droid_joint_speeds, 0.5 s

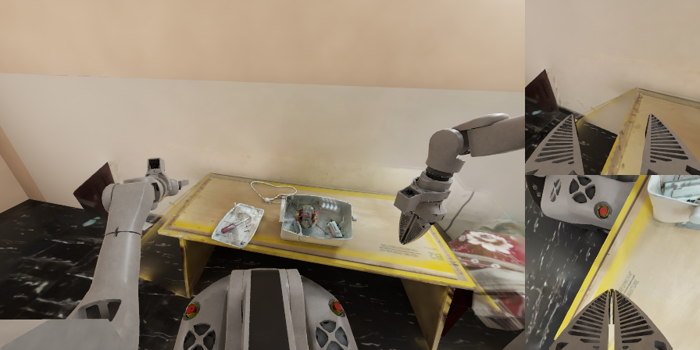R joints 37 -62 -152 -82 17 8 59, 234 -453 93, 1 0 -100, 96 27 1, 5. L joints 68 3 -10 -101 -1 56 0, 492 372 151, 87 17 -46, 19 -98 0, 119. Base. Camera -246 25 607, 87 -3 -49, -2 -100 1

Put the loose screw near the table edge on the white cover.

[0.17, 0.19, 0.14, -0.33, 0.17, -0.38, 0.06, 1.00, 0.00, 0.00, 0.00, 0.00, 0.00, 0.00, 0.00, 0.01, 0.000, 0.000, 0.000]
